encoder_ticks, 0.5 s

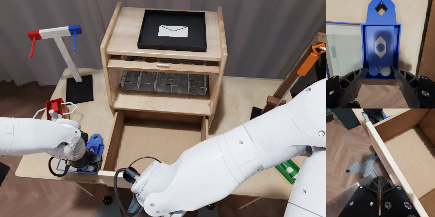R joints 23 -68 -32 -137 140 19 -46, 225 31 149, 17 28 -95, 85 -53 -1, 0. L joints -21 -45 67 -105 -148 22 29, 334 270 21, 1 1 -100, 0 -100 -1, 63. Camera 83 -40 821, 56 3 -83, 5 -100 0
2307,1275,1681,484,3643,2269,1529,0,1814,1535,2812,852,361,2304,2383,63

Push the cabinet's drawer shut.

2296,1277,1662,510,3607,2278,1550,0,1760,1556,2821,821,347,2329,2404,62
